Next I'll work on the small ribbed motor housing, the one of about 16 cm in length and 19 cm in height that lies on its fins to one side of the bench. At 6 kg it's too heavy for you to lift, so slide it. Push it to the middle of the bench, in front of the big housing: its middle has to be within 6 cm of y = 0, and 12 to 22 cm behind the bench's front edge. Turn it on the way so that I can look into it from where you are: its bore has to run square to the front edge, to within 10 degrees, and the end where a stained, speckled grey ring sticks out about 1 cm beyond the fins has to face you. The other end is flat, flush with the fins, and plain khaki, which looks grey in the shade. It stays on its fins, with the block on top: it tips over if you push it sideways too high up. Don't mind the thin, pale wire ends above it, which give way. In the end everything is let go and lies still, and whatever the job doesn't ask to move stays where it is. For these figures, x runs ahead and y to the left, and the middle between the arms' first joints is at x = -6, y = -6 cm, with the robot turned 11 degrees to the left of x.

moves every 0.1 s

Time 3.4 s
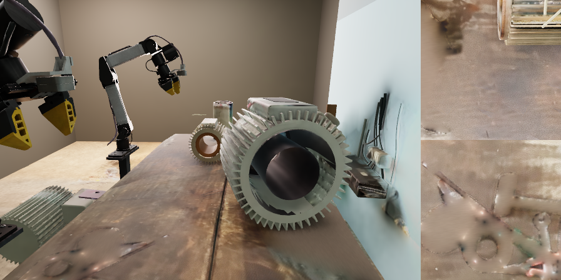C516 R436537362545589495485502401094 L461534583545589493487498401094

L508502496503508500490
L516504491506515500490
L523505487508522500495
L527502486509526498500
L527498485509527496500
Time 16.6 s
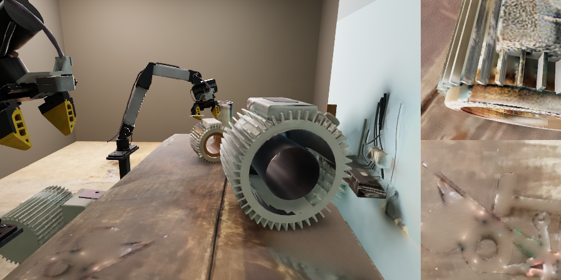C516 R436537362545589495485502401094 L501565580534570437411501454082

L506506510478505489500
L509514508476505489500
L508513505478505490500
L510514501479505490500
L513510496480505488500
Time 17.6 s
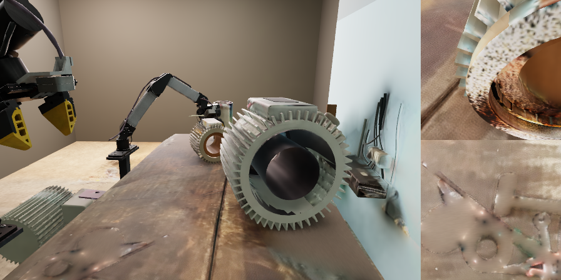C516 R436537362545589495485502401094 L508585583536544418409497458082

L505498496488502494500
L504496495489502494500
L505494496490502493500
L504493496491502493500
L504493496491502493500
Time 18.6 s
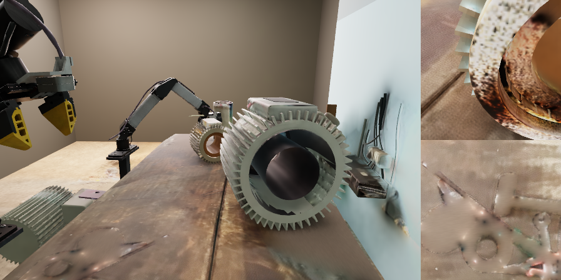C516 R436537362545589495485502401094 L510592582535537414409494460082

L503482499494501494500
L503482499494501494500
L504483499495501493500
L504486500496501494500
L503489500497500496500
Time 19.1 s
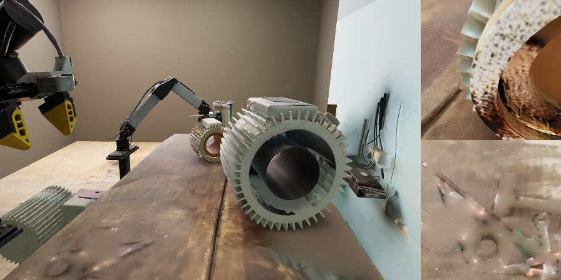C516 R436537362545589495485502401094 L510588582536531412408497461082

L502493500
L500497500
hold
hold
hold
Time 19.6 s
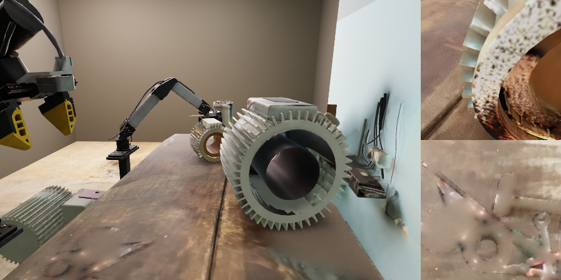C516 R436537362545589495485502401094 L511587582536529412408498461082

L504501488499504500500
L506503478498507500500
L508504480498507499500
L506509477499506499500
L505511480499504500500
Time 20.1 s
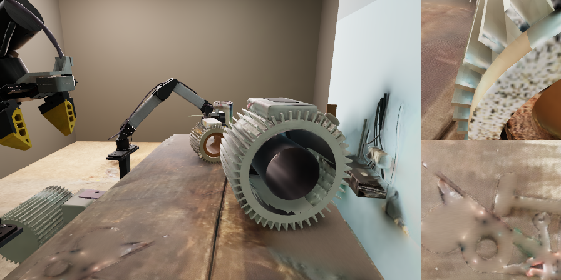C516 R436537362545589495485502401094 L513586576532528409406500467082

L504509481499503501500
L500509485498502505500
L499510487498501506500
L499511488498501505500
L498511487498501506500
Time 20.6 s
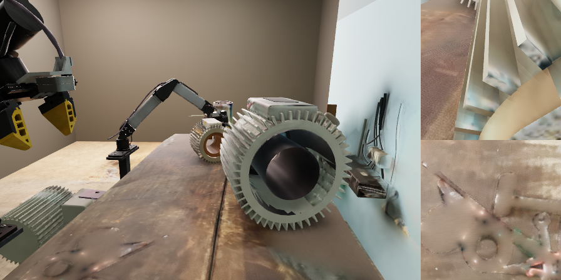C516 R436537362545589495485502401094 L516586572530527409405503469082

L497510486498501506500
L498509487498501506500
L498508487498501506500
L498507490498501505500
L496508492499501505500
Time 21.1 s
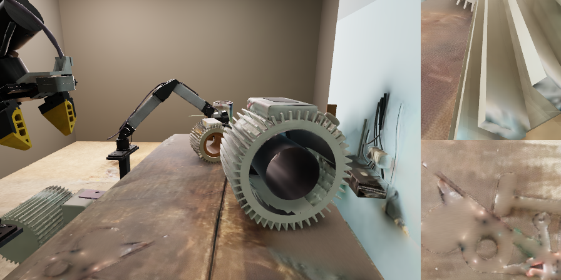C516 R436537362545589495485502401094 L516587568529527408405501470082

L496508495499500504500
L496508496499500504500
L496507496499500504500
L496506496499501504500
L497505496499501503500
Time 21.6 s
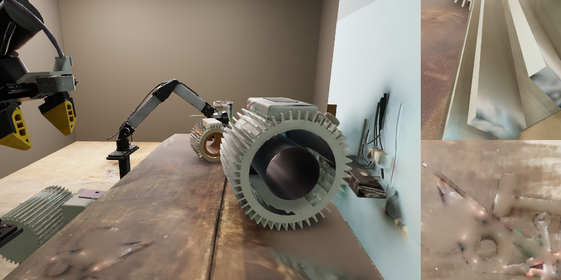C516 R436537362545589495485502401094 L516587567528527408405498470082

L498504497
L500504499
L500504500
L500504500
L500504500
L500504500
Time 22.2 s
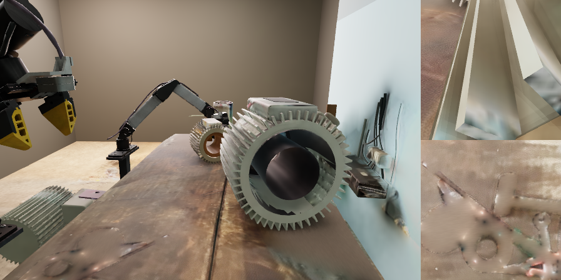C516 R436537362545589495485502401094 L515588567528526408404497471082

L500503500
hold
hold
hold
L500500500500500500460
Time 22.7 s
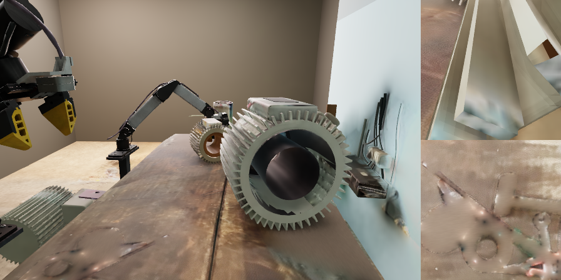C516 R436537362545589495485502401094 L515588567527526408404497471072

L500500500500500500460
L500500500500500500473
L501500501501500499486
L501500501501500499486
L501500501501500499486
L499494490498502499490
L496488479495505499490
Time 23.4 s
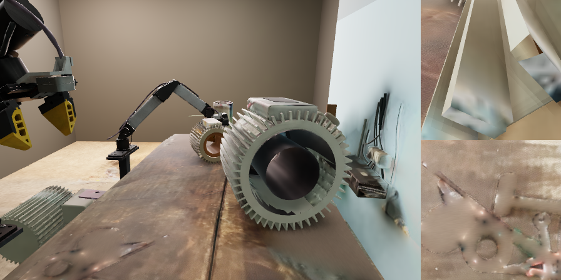C516 R436537362545589495485502401094 L515588567527526407404496471049

L493483469492508499490
L490477459490510499490
L487471450487513499490
L483466440484515499490
L483466440485516499490
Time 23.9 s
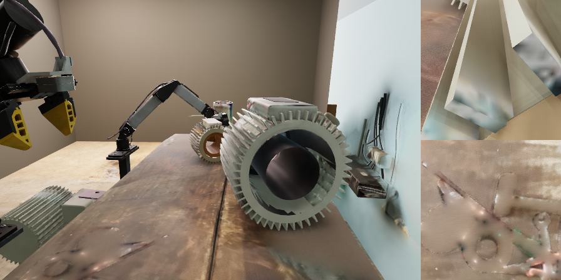C516 R436537362545589495485502401094 L515588566527524407404496471049

L483466439486516499490
L484466441487516498490
L485466444487515499490
L487466447488515498490
L488466448488515498490
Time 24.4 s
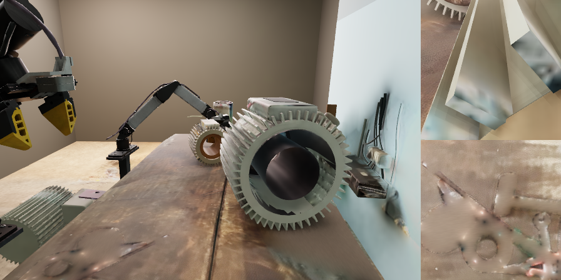C516 R436537362545589495485502401094 L514588559521523405403496477048

L489466447488515498490
L488466445488515498490
L488465441488515499490
L488465439488515499490
L487466436488516499490
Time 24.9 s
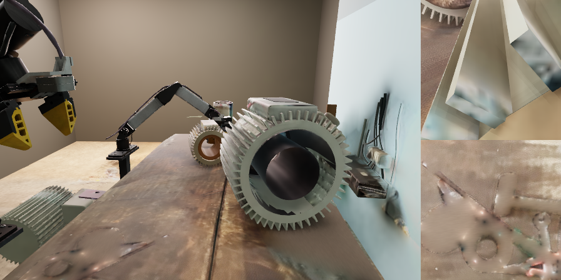C516 R436537362545589495485502401094 L515588554516522404402496483048

L486465435488516499490
L485465434488517500490
L484465434488517500490
L483465434489516500490
L482465434489516501490
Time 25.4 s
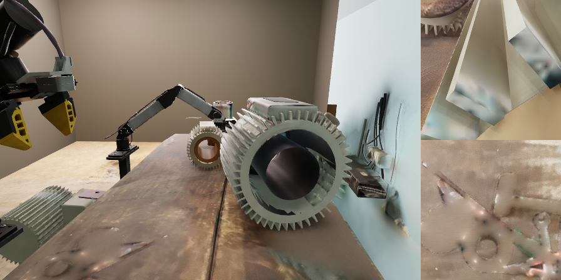C516 R436537362545589495485502401094 L514588544506521403400496493048

L481465433489516501490
L480465432489516501490
L480466441490514501490
L479465441490514502490
L478466440490514502490
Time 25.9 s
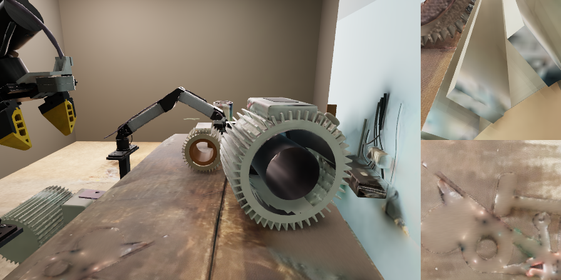C516 R436537362545589495485502401094 L513588534497521402400496502048

L477465438490514502490
L475465436490514502490
L476465441490513502490
L473465440491514503490
L472465439491514503490
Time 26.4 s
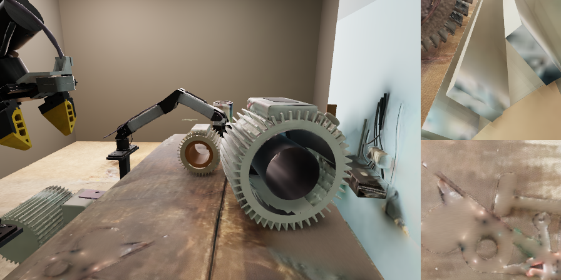C516 R436537362545589495485502401094 L511588527491520402400496508048

L471465438491514503490
L469465437491514503490
L471466443491513503490
L468466443491513504490
L467465442491514504490
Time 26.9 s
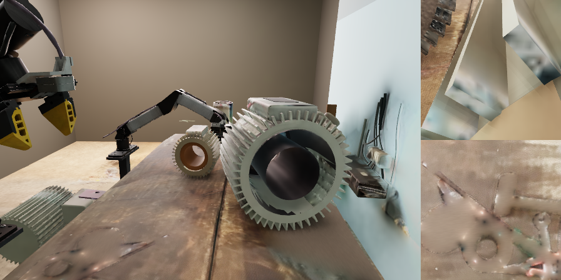C516 R436537362545589495485502401094 L508588518485520403401496515048

L464466441492514504490
L467465447492513503490
L465466445492513504490
L463466444492514504490
L465466449492512505490
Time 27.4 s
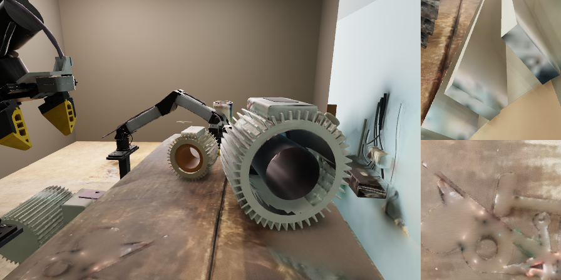C516 R436537362545589495485502401094 L506588511480519404402496520047

L463466447492513504490
L459466446493513505490
L460467451494513505490
L456467448494514505490
L458467451494513504490
